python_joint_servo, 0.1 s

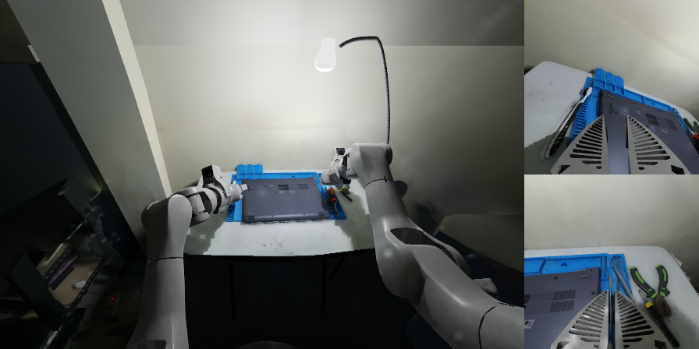R joints -14 -1 2 -75 0 -68 0, 778 -257 56, 67 -2 -74, -4 -100 -1, 7. L joints 44 -11 -5 -114 -22 65 9, 678 107 100, 81 -26 -53, 0 -90 43, 33. Base. Camera 51 25 624, 81 0 -59, 0 -100 0
right.servo_j([-0.246, -0.018, 0.037, -1.301, 0.001, -1.186, -0.002])
right.gripper.move(0.007)
left.servo_j([0.767, -0.191, -0.085, -1.987, -0.392, 1.137, 0.155])
left.gripper.move(0.033)
base.move(0.000, 0.000, 0.000)

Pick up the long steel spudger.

right.servo_j([-0.213, -0.017, 0.036, -1.236, 0.000, -1.161, -0.005])
right.gripper.move(0.008)
left.gripper.move(0.034)
